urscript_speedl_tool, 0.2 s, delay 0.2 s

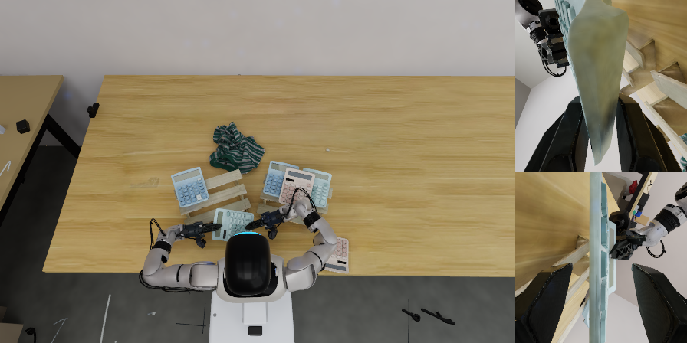R -35 1050 378, -91 36 -21, -25 -87 -42, 46. L -154 1071 390, 96 14 24, -24 84 48, 16. Camera 1192, 0 86 51, 100 0 0

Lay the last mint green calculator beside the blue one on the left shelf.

speedl(in_tool([-0.001, 0.000, 0.013, 0.00, 0.00, 0.00]), a=5) # right
rq_move(116) # right
speedl(in_tool([0.000, 0.000, 0.000, 0.00, 0.00, 0.00]), a=5) # left
rq_move(255) # left
